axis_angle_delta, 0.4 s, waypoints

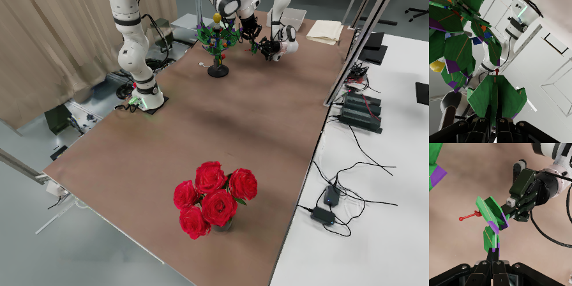R 447 -23 280, 22 32 -92, 82 44 35, 4. L 452 50 217, -51 -82 27, 56 -55 -61, 7. Camera 859 -1159 866, -32 51 -80, 86 50 -3

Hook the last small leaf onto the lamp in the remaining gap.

right position: -0.1 -0.1 -0.1; gripper: 0.0
left position: 0.0 0.0 0.1; rotation: -0.85 -0.52 0.03 0.5; gripper: 2.1
